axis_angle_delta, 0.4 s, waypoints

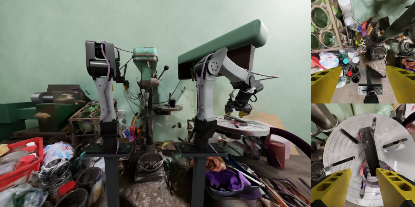R 167 -516 513, 54 -19 -82, -34 -94 0, 54. L 276 272 680, 46 2 -89, 3 -100 -1, 94. Camera -416 2 655, 99 0 -12, 0 -100 0

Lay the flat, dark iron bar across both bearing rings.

right position: -0.2 4.1 2.1; rotation: -0.16 -0.48 -0.86 9.6; gripper: 5.4
